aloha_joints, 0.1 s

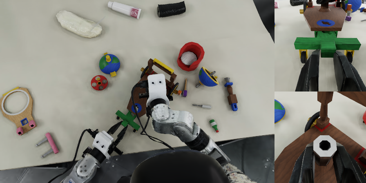R joints -40 -8 28 -14 57 50 -66, 357 -34 76, 86 -1 -51, 0 -100 2, 20. L joints -8 60 -47 -7 -37 -32 0, 237 77 41, 71 -70 -12, -70 -71 0, 18. Camera 94 49 686, 37 -5 -93, -13 -99 0
[-0.138, 1.045, -0.819, -0.115, -0.645, -0.562, 0.006, 0.22, -0.691, -0.142, 0.495, -0.240, 1.000, 0.870, -1.157, 0.25]

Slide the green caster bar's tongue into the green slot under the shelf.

[-0.138, 1.045, -0.819, -0.118, -0.645, -0.559, 0.009, 0.00, -0.691, -0.142, 0.495, -0.240, 1.000, 0.870, -1.156, 0.00]
